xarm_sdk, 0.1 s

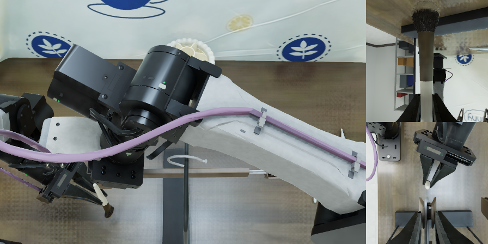R 125 111 283, -1 41 -91, 100 2 0, 13. L 128 149 143, -33 -78 -53, 92 -38 -1, 10. Camera -83 -8 808, 48 1 -88, 2 -100 0
right.set_servo_cartesian([125.3, 111.4, 282.6, -179.8, -24.0, 91.0])
right.set_gripper_position(119)
left.set_servo_cartesian([127.9, 148.7, 142.6, -179.2, 58.3, 68.2])
left.set_gripper_position(97)

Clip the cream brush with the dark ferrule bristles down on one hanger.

right.set_gripper_position(7)
left.set_servo_cartesian([130.1, 139.3, 145.4, -179.9, 58.1, 67.5])
left.set_gripper_position(0)
